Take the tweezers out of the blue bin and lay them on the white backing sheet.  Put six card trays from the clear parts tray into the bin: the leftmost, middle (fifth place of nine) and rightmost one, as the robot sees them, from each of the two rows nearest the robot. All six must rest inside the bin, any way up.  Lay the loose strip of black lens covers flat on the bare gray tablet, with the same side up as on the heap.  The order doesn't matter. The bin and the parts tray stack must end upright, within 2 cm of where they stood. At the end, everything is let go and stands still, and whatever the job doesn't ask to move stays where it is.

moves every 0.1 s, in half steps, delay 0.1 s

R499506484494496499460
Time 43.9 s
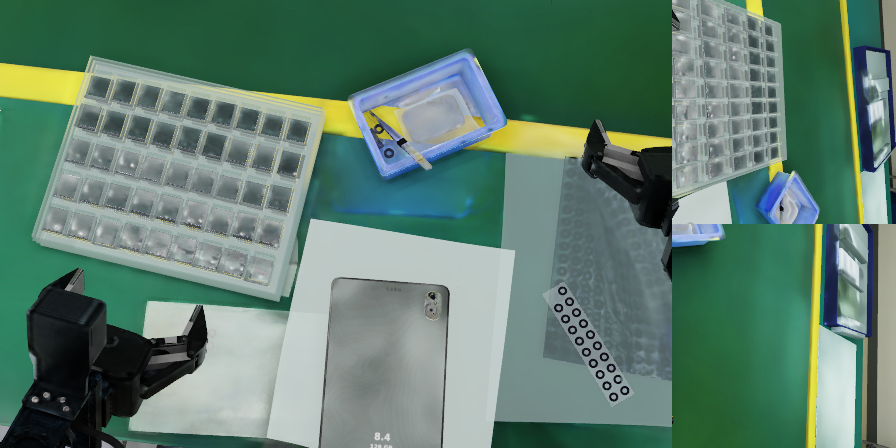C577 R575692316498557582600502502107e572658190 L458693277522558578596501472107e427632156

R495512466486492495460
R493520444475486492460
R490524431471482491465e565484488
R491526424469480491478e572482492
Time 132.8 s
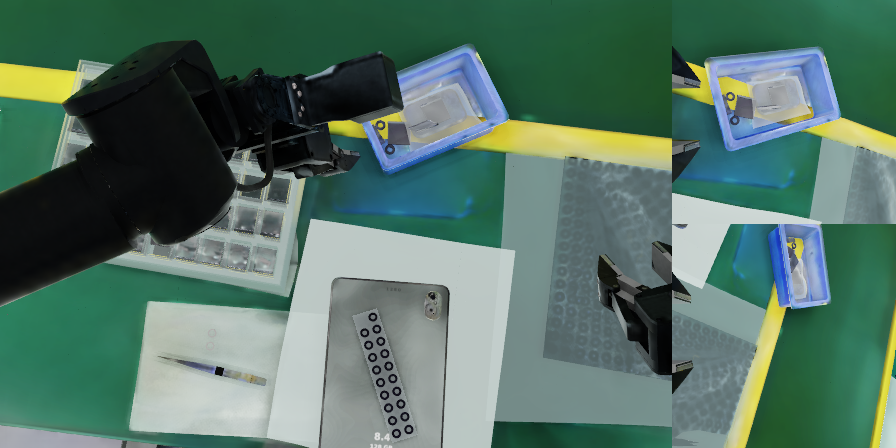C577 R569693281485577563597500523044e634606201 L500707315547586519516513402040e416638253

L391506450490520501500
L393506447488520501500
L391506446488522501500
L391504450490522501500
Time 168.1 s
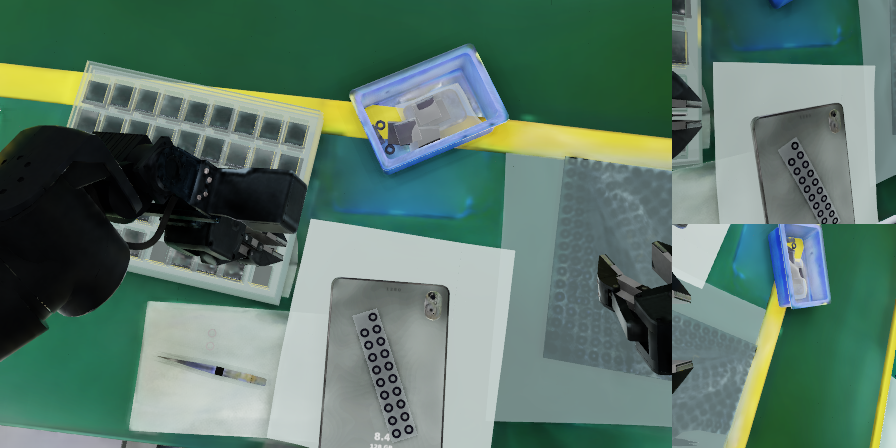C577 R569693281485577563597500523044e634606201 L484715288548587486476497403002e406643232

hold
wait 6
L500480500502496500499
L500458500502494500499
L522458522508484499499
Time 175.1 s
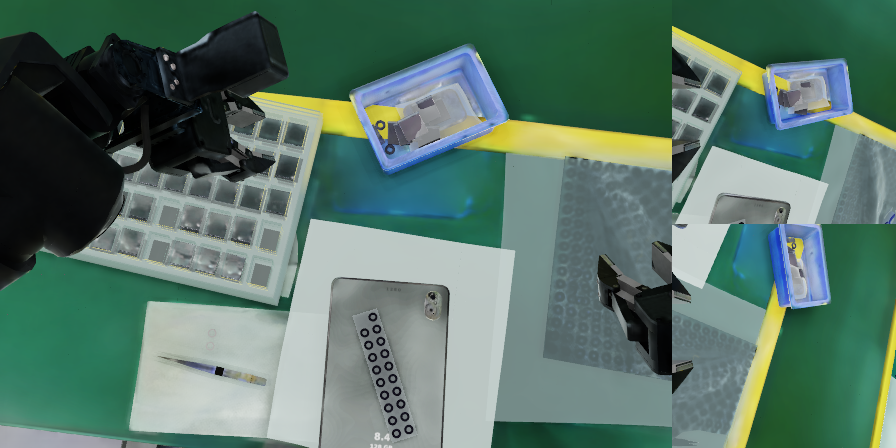C577 R569693281485577563597500523044e634606201 L482690309549586511523500403039e406640241

done
